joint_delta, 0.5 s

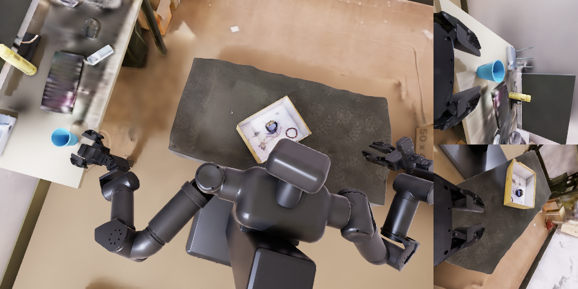R joints 28 -42 -38 -121 3 38 81, 325 -435 261, 35 44 -83, 78 -63 0, 34. L joints 90 29 54 -116 90 -25 40, 0 821 362, 15 94 -31, 99 -16 0, 82. Camera -11 201 1403, 15 4 -99, 26 -97 0

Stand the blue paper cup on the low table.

R500500500500500500500501 L441555507613525540452495
